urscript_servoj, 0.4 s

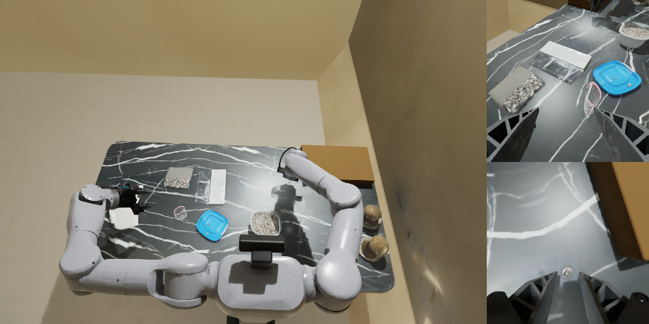R joints -12 -68 -22 -53 153 27 -49, 570 -170 38, 24 -7 -97, -31 -95 -1, 22. L joints 60 -1 -36 -68 -56 -11 -68, 370 447 182, 39 -63 -67, -85 -52 0, 58. Camera -154 38 1305, 54 2 -84, 4 -100 0
servoj([-0.2037, -1.1917, -0.3828, -0.9219, 2.6687, 0.4640, -0.8485]) # right
rq_move(188) # right
servoj([1.0455, -0.0195, -0.6210, -1.1907, -0.9855, -0.1970, -1.1937]) # left
rq_move(77) # left

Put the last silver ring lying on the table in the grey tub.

servoj([-0.2287, -1.2152, -0.3879, -0.8833, 2.6608, 0.4579, -0.8330]) # right
rq_move(186) # right
servoj([1.0424, -0.0170, -0.6215, -1.1925, -0.9852, -0.1948, -1.1927]) # left
rq_move(75) # left
